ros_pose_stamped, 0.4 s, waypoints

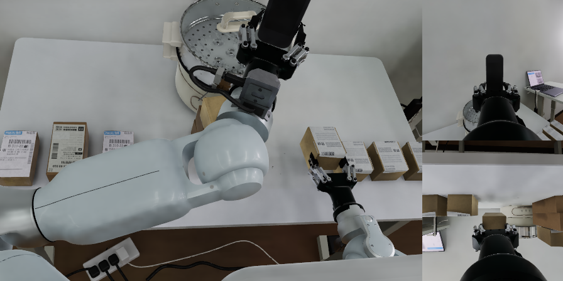R 489 -272 101, 99 0 -14, 0 100 0, 67. L 521 -45 479, 90 -43 0, -43 -90 0, 62. Camera 8 202 915, 52 -19 -83, -11 -98 16
right_pose: {position: {x: 0.4886, y: -0.2717, z: 0.1014}, orientation: {x: -0.002, y: 0.755, z: -0.001, w: 0.656}}
right_gripper: {position: 0.0668}
left_pose: {position: {x: 0.5208, y: -0.0447, z: 0.4787}, orientation: {x: 0.689, y: -0.155, z: 0.691, w: 0.154}}
left_gripper: {position: 0.0620}

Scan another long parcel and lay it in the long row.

right_pose: {position: {x: 0.4878, y: -0.2730, z: 0.0750}, orientation: {x: -0.001, y: 0.756, z: -0.002, w: 0.655}}
right_gripper: {position: 0.0268}
left_gripper: {position: 0.0213}
